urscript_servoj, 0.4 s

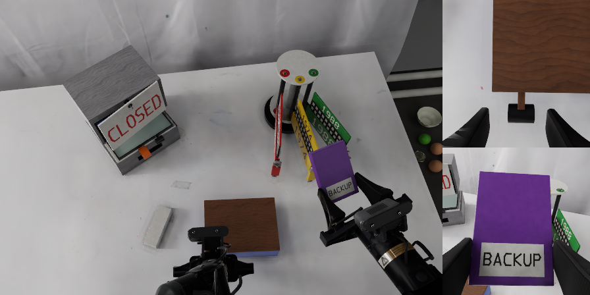R joints 20 35 -31 -5 17 6, 236 -220 308, 92 29 -25, 30 -95 0, 68. L joints -66 98 -54 22 44 -78, 181 23 67, 33 -2 -94, -8 -100 0, 48. Camera 3 7 944, 47 -3 -88, -11 -99 -2
servoj([0.3536, 0.6131, -0.5434, -0.0875, 0.3048, 0.0989]) # right
rq_move(82) # right
servoj([-1.1522, 1.7078, -0.9476, 0.3876, 0.7643, -1.3642]) # left
rq_move(132) # left

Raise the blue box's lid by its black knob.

rq_move(185) # right
servoj([-1.1405, 1.7236, -0.9423, 0.3943, 0.7296, -1.3716]) # left
rq_move(128) # left
